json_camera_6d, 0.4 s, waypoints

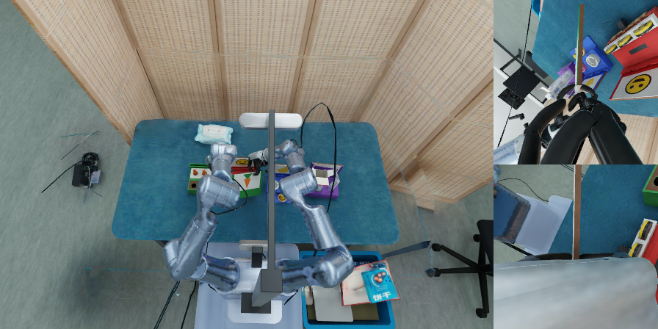R 31 47 1289, -37 89 26, -42 -41 81, 6, tips -4 101 104, -23 107 135, -25 80 84, -39 82 69, -57 80 62. L -73 26 1223, 76 34 55, -43 -38 82, 23, tips 25 94 113, 56 113 139, 46 80 85, 53 84 62, 67 80 48. Camera 1366, 0 -47 -88
{"right": {"position": [0.031, 0.047, 1.289], "rotation": [-0.829, -0.191, -0.526, -0.422, -0.405, 0.811], "gripper": 0.006, "thumb": [-0.004, 0.101, 0.104], "index": [-0.023, 0.107, 0.135], "middle": [-0.025, 0.080, 0.084], "ring": [-0.039, 0.082, 0.069], "little": [-0.057, 0.080, 0.062]}, "left": {"position": [-0.073, 0.026, 1.223], "rotation": [-0.490, 0.861, 0.139, -0.430, -0.378, 0.820], "gripper": 0.023, "thumb": [0.025, 0.094, 0.113], "index": [0.056, 0.113, 0.139], "middle": [0.046, 0.080, 0.085], "ring": [0.053, 0.084, 0.062], "little": [0.067, 0.080, 0.048]}}

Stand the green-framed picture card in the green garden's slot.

{"right": {"position": [0.031, 0.047, 1.289], "rotation": [-0.829, -0.191, -0.526, -0.421, -0.405, 0.811], "gripper": 0.000, "thumb": [-0.004, 0.101, 0.104], "index": [-0.023, 0.107, 0.135], "middle": [-0.025, 0.080, 0.084], "ring": [-0.039, 0.082, 0.069], "little": [-0.057, 0.080, 0.062]}, "left": {"position": [-0.051, 0.058, 1.255], "rotation": [-0.520, 0.836, 0.177, -0.402, -0.423, 0.812], "gripper": 0.029, "thumb": [0.025, 0.094, 0.112], "index": [0.055, 0.113, 0.139], "middle": [0.046, 0.080, 0.085], "ring": [0.053, 0.084, 0.062], "little": [0.067, 0.080, 0.048]}}
